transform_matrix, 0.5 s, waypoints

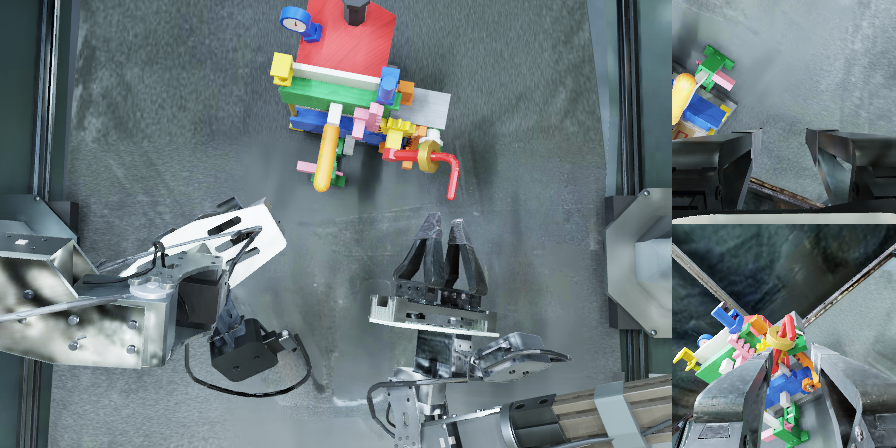R 38 -112 210, 99 -16 -5, -16 -78 -60, 28. L 45 125 202, 33 3 -94, -43 89 -12, 33. Camera 2 -2 719, 8 1 -100, -1 -100 -1
right matrix: -0.052 -0.157 0.986 0.038 -0.605 -0.781 -0.156 -0.112 0.795 -0.605 -0.054 0.210; gripper: 0.028
left matrix: -0.840 -0.433 0.326 0.045 -0.448 0.893 0.032 0.125 -0.305 -0.120 -0.945 0.202; gripper: 0.033

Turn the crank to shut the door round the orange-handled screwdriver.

right matrix: -0.053 -0.156 0.986 0.038 -0.604 -0.782 -0.156 -0.113 0.795 -0.604 -0.053 0.210; gripper: 0.029
left matrix: -0.385 -0.922 0.043 -0.025 -0.922 0.386 0.019 0.262 -0.034 -0.032 -0.999 0.213; gripper: 0.034
